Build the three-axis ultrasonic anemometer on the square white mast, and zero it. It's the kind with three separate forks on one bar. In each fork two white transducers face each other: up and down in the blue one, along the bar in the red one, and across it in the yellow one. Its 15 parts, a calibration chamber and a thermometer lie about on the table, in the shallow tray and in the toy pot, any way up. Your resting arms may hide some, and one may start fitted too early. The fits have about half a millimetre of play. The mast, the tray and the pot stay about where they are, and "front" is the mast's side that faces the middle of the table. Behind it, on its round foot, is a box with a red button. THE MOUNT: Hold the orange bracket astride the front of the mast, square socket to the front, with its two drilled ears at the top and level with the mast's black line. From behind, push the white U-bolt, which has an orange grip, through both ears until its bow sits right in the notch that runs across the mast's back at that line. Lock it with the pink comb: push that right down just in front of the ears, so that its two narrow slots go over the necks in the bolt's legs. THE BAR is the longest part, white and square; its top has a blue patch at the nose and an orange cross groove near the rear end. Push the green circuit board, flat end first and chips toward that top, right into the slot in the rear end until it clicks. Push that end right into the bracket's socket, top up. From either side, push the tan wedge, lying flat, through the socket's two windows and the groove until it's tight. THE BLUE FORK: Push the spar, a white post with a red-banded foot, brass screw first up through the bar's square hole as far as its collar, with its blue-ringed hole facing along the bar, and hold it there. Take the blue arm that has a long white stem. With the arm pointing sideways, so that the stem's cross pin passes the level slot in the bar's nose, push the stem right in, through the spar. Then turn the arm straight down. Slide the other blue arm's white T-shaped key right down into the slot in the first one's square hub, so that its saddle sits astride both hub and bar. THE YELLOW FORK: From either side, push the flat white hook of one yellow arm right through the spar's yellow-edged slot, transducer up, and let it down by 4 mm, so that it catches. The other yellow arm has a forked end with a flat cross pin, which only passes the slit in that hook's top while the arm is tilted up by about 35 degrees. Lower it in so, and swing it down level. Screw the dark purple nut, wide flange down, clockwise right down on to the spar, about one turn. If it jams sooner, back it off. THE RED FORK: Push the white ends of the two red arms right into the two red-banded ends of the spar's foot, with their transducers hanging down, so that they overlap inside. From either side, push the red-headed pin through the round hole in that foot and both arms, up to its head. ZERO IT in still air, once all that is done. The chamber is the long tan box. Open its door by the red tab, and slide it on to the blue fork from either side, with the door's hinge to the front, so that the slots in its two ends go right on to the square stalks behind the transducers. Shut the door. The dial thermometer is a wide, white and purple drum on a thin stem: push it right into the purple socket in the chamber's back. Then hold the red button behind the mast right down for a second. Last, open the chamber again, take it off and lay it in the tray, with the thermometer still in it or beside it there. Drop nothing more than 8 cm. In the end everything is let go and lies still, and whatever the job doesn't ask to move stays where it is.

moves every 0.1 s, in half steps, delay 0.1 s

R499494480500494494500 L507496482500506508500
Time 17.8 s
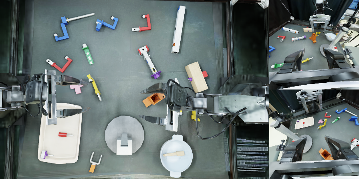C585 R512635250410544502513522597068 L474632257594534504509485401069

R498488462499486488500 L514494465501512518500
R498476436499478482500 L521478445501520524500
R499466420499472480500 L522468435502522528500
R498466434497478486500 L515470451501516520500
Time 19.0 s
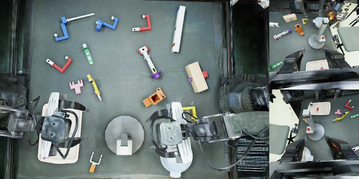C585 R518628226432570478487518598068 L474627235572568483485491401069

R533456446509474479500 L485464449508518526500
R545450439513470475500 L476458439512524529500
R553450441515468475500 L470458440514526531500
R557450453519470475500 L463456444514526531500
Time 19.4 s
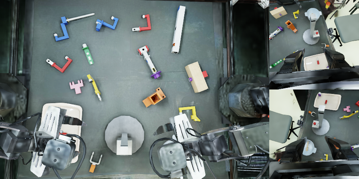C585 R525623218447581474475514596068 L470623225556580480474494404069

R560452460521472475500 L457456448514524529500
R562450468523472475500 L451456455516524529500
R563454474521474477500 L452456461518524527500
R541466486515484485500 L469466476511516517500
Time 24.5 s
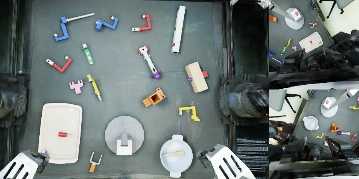C585 R551607212484598491447499585068 L448610211512599491444500417069

L502490500
L502490500
L502490500
L502490500
L502490500
L502490500
L502490500
L502490500
L502490500
R500502502 L502490500
L502490500
L502490500
L502490500
L502490500
R502502502 L502490500
L502490500
R502502504 L502490500
L500492502
L502492500
R502504502 L502490500
L502490500
L502490500
L502490500
L502492500
L500492500
L502490500
L502492500
R495500518500508500500 L507492516498492498500
R490500533500512500500 L512490533498486498500
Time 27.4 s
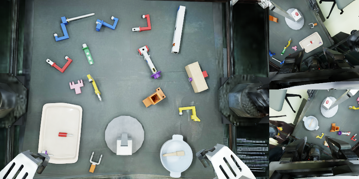C585 R551607212484598491447499585068 L449609211513599491444500417069

R483498559500522500500 L518490561498476498500
R478500575500528500500 L521490581498468498500
R485500557500522500500 L512490561498476498500
R487500559502522498500 L510492562500476498500
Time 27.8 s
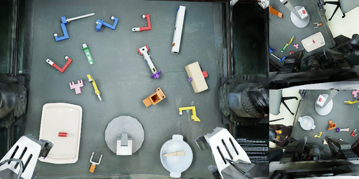C585 R548607221483598493458499591068 L452609220514599492454500411069

R488502565502526498500 L510492570500474498500
R486500569500528500500 L510492574500470498500
R486500575500530500500 L511492582498468498500
R486500577500530498500 L511492578498468498500
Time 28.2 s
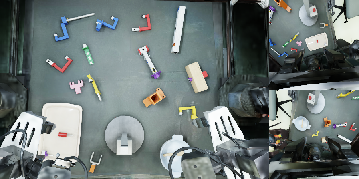C585 R546606232482598496471499596068 L455608230515599494467500406069

R488502569500528498500 L508492574498470498500
R490502561500524498500 L508494564500474498500
R491502549500520498500 L505494552500478498500
R492502543500516498500 L503494546500482498500
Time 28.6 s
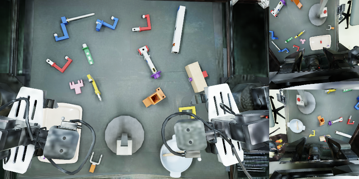C585 R544606243482598498486499599068 L457608242516599497482499402069

R494502534500514498500 L500494538500484500500
R493500524500510500500 L500494528500488498500
R493500520500508500500 L501492524500490498500
R493500518500508500500 L501494522498490498500
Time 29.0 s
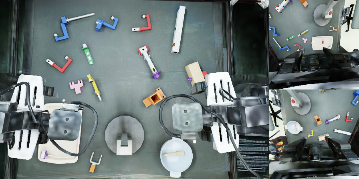C585 R544607248482598500493499600068 L458608247515599498489500401069

R493502520500508498500 L501492524500490498500
R493500520500508500500 L503494522500490498500
R493500520500508500500 L503492522500490498500
R493498518500506500500 L503492520500490498500
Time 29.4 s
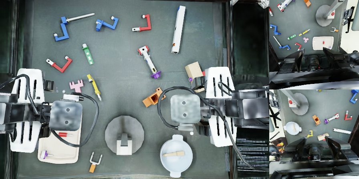C585 R544607251482598500497499600068 L458608250515599498493499400069

R495498510 L503492514500492498500
R494496506 L504492508
R494496504 L502492506
R494498502 L502494506
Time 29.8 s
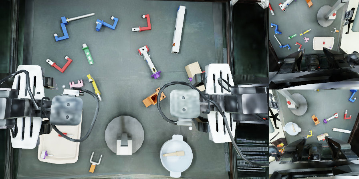C585 R544607252483598501499499600068 L458608251515599499495499400069

R494496502 L502492506
R494496504 L502494506
R496496502 L502494506
R494498502 L502494506
R494496502 L502492506
R496496502 L502494506
R494496504 L502492506
R496496502 L502492506
R496496502 L502494506
R497496522500510500500 L502492526500490496500
R498496542500516500500 L499494544500482498500
R502496568500526500500 L496492568500472496500
R505496580500532500500 L491494583500468498500
R506496566500526500500 L490494569500472498500
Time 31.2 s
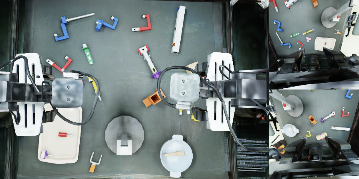C585 R544607260483599502509499600068 L458608259515599500505499400069

R508496568500526502500 L488494569500472498500
R508496572500528502500 L486494573500470496500
R511496578500530502500 L485494579500468498500
R513496581500530500500 L483494583500468498500
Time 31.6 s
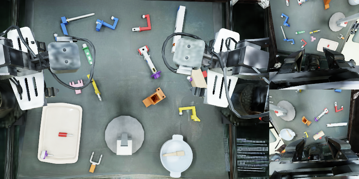C585 R546607271483598505525499597068 L456608271515599503522499402069

R513496583500532500500 L483494583500468498500
R511496582500530500500 L485494581500470498500
R512496573502526500500 L486494573500472498500
R509496560500522502500 L488494561500476498500
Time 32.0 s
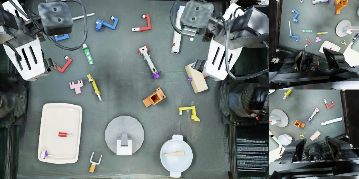C585 R549607285485599508542499591068 L454608284514599505539499408069

R509496550500518502500 L489494551500482498500
R507494544502516502500 L490492543502484498500
R504494532502510500500 L494494530502488498500
R502496528502508500500 L496492526502490496500
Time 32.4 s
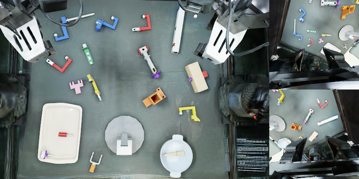C585 R551607292486599509551499586068 L452608292514599506548499412069

R501496524500508500500 L495492524502490496500
R504496526500508500500 L495492524500490498500
R503496524500508500500 L495492522500492498500
R503494524502508502500 L495492522500492498500
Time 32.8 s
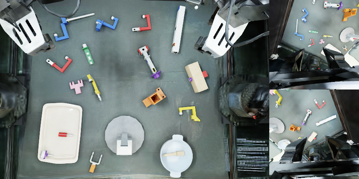C585 R552607295486599510554499584068 L451608295513599507551499414069

R505496522502508500500 L493492522502492498500
R501494518 L497494516502494498500
R499494512 L497492510
R498496508 L498492506
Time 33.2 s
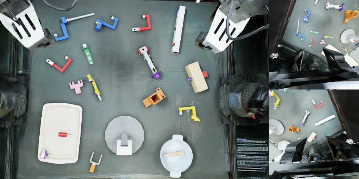C585 R553607297487599511556499583068 L450609297513599507554499416069

R498496508 L498492508
R498496508 L498492506
R498498506 L498492506
R498496506 L498492506
R498496506 L498492506
R498496508 L498492506
R498496508 L498492508
R498496506 L498492506
R498496506 L500492506
R498496504 L498492506
R500496504 L498492506
R500496504 L498494504
R500496506 L498494504
R500498504 L498494504
R498496504 L500492504
R500498504 L498494504
R500498504 L498494504
R498496504 L498494504
R498498504 L498494504
R488508497492504498493 L491496488500496498473
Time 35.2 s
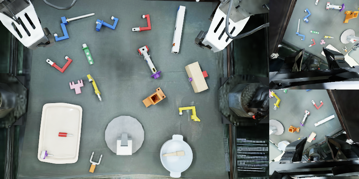C585 R552607298487598511556499583068 L450608298513599507554499416069

R475520489486506495493 L484502473498496498473
R463534478477510489500 L491514446494492496484
R452542469471512486500 L504526428490492497500
R460530470479506489500 L508522439492496498500
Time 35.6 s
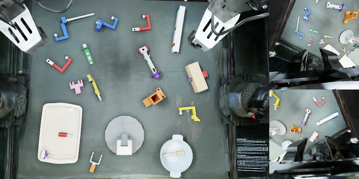C585 R549612296491600502561504579062 L449609294514599506558497418043

R464528470481504491500 L512526437490496499500
R464528468479506489500 L516530433488492499500
R462532466477508487500 L522534425488492499500
R462534462477508485500 L524536424488492501500
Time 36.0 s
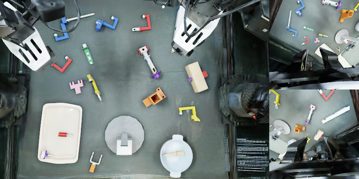C585 R543618292499599489565509575062 L452614283515599501562492422042

R464532462479508485500 L526538422486492501500
R466532462479506485500 L524538424486490503500
R468532460481506485500 L524544424486490505500
R468534460481508483500 L522546423486490507500
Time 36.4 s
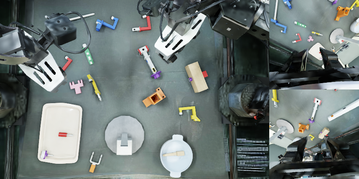C585 R537625286507597476570512570062 L457619271516599495567486427042

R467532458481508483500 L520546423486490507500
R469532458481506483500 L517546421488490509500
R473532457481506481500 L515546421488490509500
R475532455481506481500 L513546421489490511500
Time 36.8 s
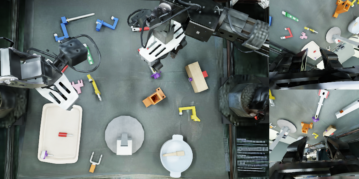C585 R532632280516592464576512564062 L461626258513599489573483433042

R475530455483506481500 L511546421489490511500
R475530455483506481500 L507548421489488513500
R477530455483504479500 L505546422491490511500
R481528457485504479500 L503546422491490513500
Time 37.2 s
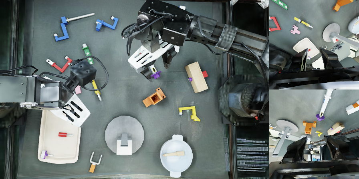C585 R528639274525585454580508559062 L464632245510598484578482440042

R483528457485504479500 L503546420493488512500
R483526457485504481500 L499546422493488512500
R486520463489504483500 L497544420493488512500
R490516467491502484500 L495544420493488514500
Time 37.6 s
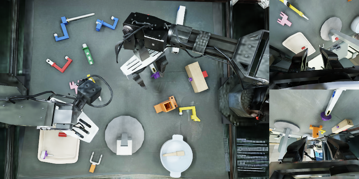C585 R525646268534577446583503556062 L466639232506598480584484448042

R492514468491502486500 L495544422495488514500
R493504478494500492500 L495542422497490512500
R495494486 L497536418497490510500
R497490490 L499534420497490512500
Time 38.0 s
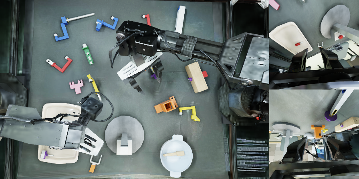C585 R524649264539571442584499554062 L466647219500598478589490455042

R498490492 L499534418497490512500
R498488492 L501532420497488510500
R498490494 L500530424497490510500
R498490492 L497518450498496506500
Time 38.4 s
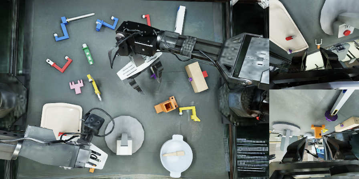C585 R524649264539571442584499554062 L466653206495597477592496462042

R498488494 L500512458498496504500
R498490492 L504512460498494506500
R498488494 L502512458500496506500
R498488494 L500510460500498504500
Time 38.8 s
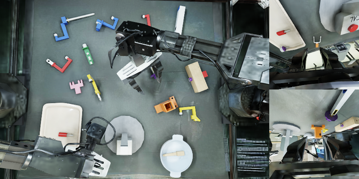C585 R524649264539571442584499554062 L467656199493597476594498465042

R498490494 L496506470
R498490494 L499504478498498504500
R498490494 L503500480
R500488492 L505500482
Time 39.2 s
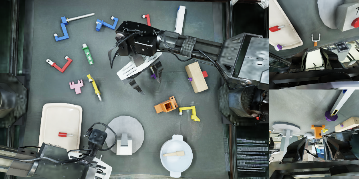C585 R524649264539571442584499555062 L468658195492597476594499466042

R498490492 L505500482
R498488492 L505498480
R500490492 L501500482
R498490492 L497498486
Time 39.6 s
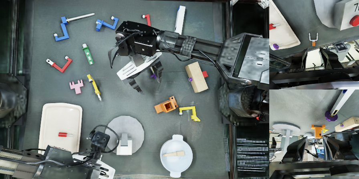C585 R524649264539571442584499554062 L470659193492597475594500467042

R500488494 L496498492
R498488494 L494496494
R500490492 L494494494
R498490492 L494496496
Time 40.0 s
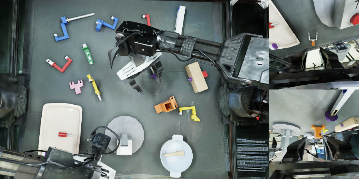C585 R524649264539571442584499554062 L470659192491597475594500467042

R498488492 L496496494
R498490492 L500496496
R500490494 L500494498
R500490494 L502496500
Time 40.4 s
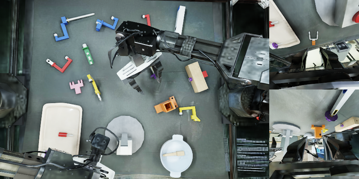C585 R524649264539571441584499555062 L470659191491596475594500466042

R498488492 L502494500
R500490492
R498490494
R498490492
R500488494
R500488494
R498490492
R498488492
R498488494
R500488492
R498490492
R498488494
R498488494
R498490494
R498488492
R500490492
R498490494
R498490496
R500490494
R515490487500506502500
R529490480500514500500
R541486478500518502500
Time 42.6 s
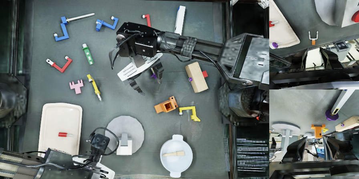C585 R525650262539571441585498553062 L470658191491596475594500466042

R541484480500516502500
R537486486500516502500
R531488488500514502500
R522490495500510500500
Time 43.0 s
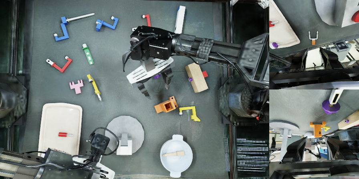C585 R531649258533571438589499546062 L470658191491596475594500466042

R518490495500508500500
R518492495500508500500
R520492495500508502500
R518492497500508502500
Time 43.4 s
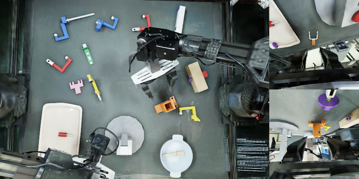C585 R534649257531571436591499542062 L470658191491596475594500466042

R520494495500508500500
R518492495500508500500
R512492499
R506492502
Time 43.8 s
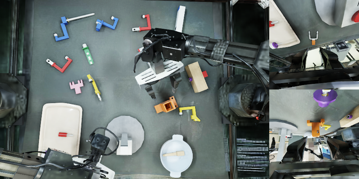C585 R536649256529571435592499539062 L470658191491596475594500467042

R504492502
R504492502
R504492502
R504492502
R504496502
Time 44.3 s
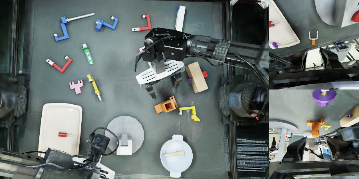C585 R537649256528571435592499538062 L470658191491596475594500466042

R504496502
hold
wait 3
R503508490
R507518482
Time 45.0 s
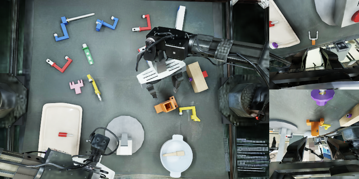C585 R537648256527571435593499538062 L470658191491596475594500466042

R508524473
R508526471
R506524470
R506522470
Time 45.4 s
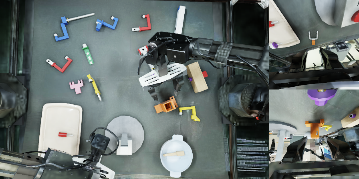C585 R539652253527571434593498536062 L470658191491596475594500466042

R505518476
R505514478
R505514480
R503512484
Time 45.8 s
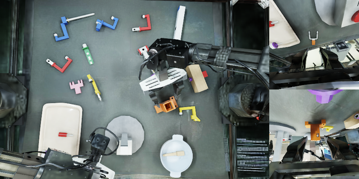C585 R540655250526571434593498536062 L470658191491596475594500466042

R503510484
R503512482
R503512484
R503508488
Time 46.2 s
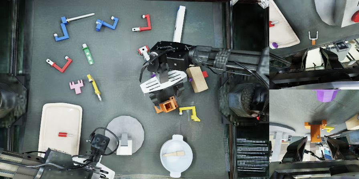C585 R540656249526571435593498536062 L470658191491596475594500466042

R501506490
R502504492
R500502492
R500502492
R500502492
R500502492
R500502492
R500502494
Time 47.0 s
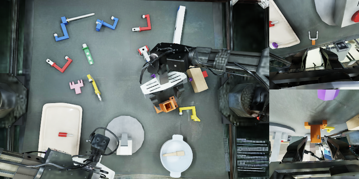C585 R540657248527571435593499536062 L470658191491596475594500466042

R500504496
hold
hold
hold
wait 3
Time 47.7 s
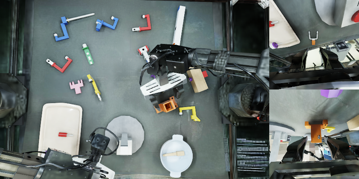C585 R540657247527571435593499537062 L470658191491596475594500466042

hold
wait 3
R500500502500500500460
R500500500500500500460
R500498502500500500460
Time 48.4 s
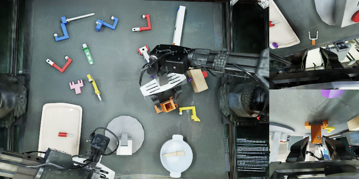C585 R540657247527571435593499537042 L470658191491596475594500466042

R500500502500500500465
R500498500500500500464
R500498502500500500464
hold
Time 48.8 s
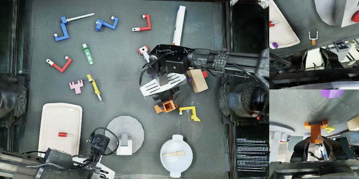C585 R540657247527571435593499537036 L470658191491596475594500466042

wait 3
R500488502
R500480500
R500472502
R496476502
R494478504
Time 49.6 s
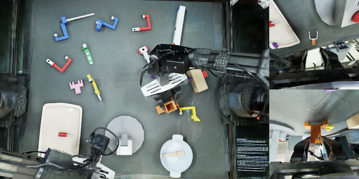C585 R541655247529570434592498538036 L470658191491596475594500466042

R492476502
R494474502
R492474502
R494474502
